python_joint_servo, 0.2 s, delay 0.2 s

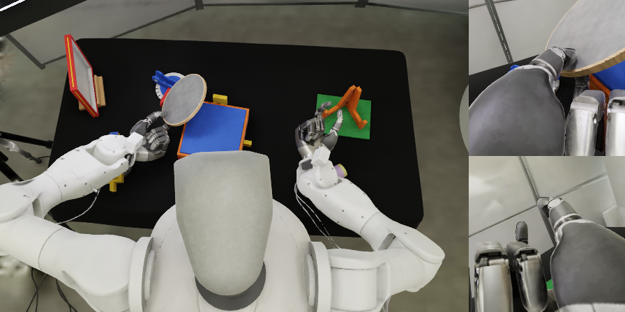R joints 21 -50 34 97 71 36 22, 483 -282 170, 66 -43 61, -71 -63 31, 29, tips -43 -77 199, -40 -114 199, -22 -79 98, -2 -81 91, 17 -86 81. L joints 69 -68 -16 97 74 2 -16, 472 206 131, 77 -58 27, -15 -58 -80, 8, tips -38 88 190, -39 104 191, -24 80 97, -4 80 92, 15 86 82. Camera -12 -11 1218, 31 1 -95, 3 -100 0
right.servo_j([0.362, -0.874, 0.592, 1.699, 1.234, 0.626, 0.387])
right.gripper.move(0.029)
right.move_thumb(-0.043, -0.077, 0.199)
right.move_index(-0.040, -0.114, 0.199)
right.move_middle(-0.022, -0.079, 0.098)
right.move_ring(-0.002, -0.081, 0.091)
right.move_little(0.017, -0.086, 0.081)
left.servo_j([1.204, -1.189, -0.271, 1.696, 1.285, 0.035, -0.280])
left.gripper.move(0.008)
left.move_thumb(-0.038, 0.088, 0.190)
left.move_index(-0.039, 0.104, 0.191)
left.move_middle(-0.024, 0.080, 0.097)
left.move_ring(-0.004, 0.080, 0.092)
left.move_little(0.015, 0.086, 0.082)

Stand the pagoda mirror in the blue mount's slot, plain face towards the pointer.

right.servo_j([0.393, -1.088, 0.549, 1.658, 0.910, 0.598, 0.182])
right.gripper.move(0.032)
left.servo_j([1.115, -1.223, -0.203, 1.723, 1.827, 0.032, -0.477])
left.gripper.move(0.000)
